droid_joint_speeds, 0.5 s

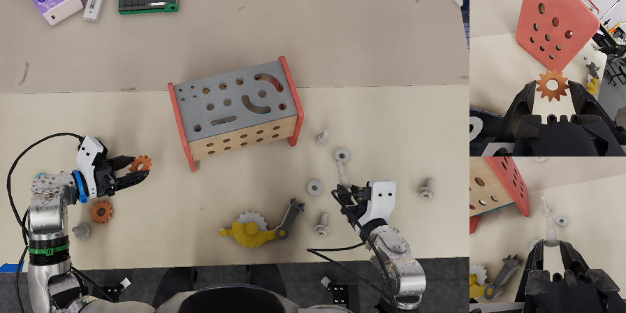R joints 14 -39 -39 -37 62 68 5, 240 -247 71, 79 20 -58, 8 -97 -23, 25. L joints -20 51 10 -2 -34 58 -66, 288 180 92, 40 -78 -49, -64 -62 46, 51. Camera 103 -6 847, 26 -1 -97, -2 -100 1

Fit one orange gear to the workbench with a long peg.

[-0.22, -0.08, 0.12, -0.01, 0.43, 0.19, 0.14, 1.00, -0.06, -0.27, 0.15, -0.06, -0.38, 0.52, 0.04, 0.87]
